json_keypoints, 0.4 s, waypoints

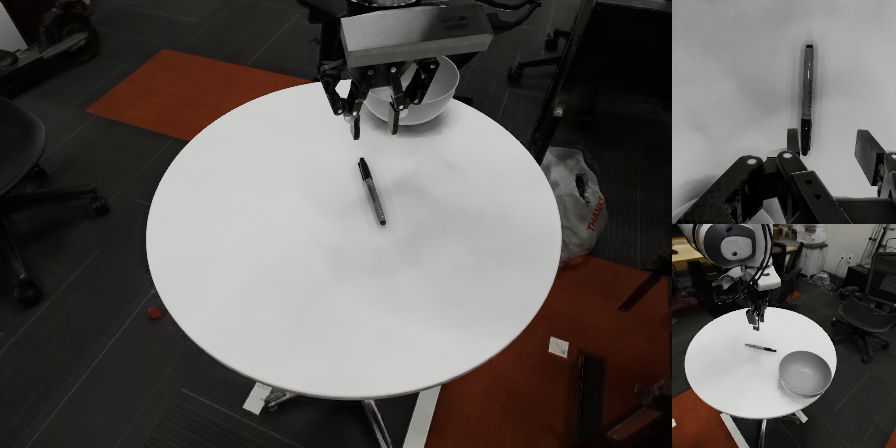R 628 -33 127, 1 2 -100, 83 56 2, 46. Camera 484 402 492, 27 -57 -78, -92 -39 -3
{"arm": {"points": [626.8, -36.0, 247.4, 600.5, -51.4, 126.8, 655.1, -14.8, 128.1]}}

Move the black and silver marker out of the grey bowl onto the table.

{"arm": {"points": [626.8, -35.8, 247.4, 597.6, -51.5, 127.4, 652.7, -14.6, 127.5]}}
